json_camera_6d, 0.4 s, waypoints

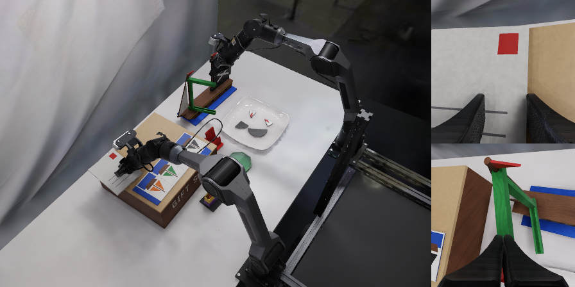R -10 -259 1347, -63 58 52, 36 -37 86, 0. L -300 69 1236, -61 24 76, 57 -53 63, 36. Camera 1158, 0 -61 -79
{"right": {"position": [-0.010, -0.259, 1.347], "rotation": [-0.691, -0.722, -0.022, 0.360, -0.371, 0.856], "gripper": 0.000}, "left": {"position": [-0.300, 0.069, 1.236], "rotation": [-0.550, -0.814, -0.184, 0.571, -0.528, 0.629], "gripper": 0.036}}

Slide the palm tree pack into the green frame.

{"right": {"position": [-0.010, -0.259, 1.347], "rotation": [-0.691, -0.722, -0.022, 0.360, -0.370, 0.856], "gripper": 0.000}, "left": {"position": [-0.308, 0.073, 1.227], "rotation": [-0.553, -0.811, -0.193, 0.554, -0.531, 0.641], "gripper": 0.036}}
